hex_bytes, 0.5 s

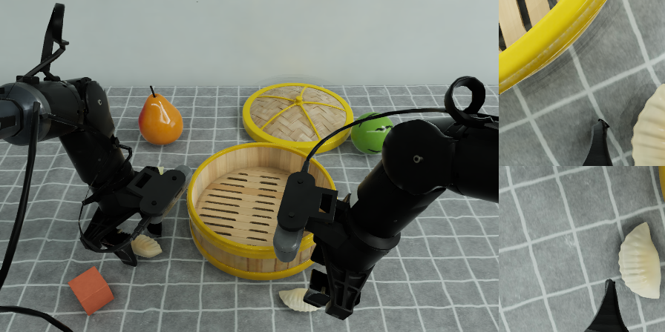R 82 431 272, -30 95 11, 26 -3 96, 50. L -151 483 364, 17 98 -9, -39 -2 -92, 56. Camera 503, 0 68 73, 100 0 0

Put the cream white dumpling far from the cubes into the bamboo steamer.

7C081A9707F780A7D98027FB8058027FC7FA803708
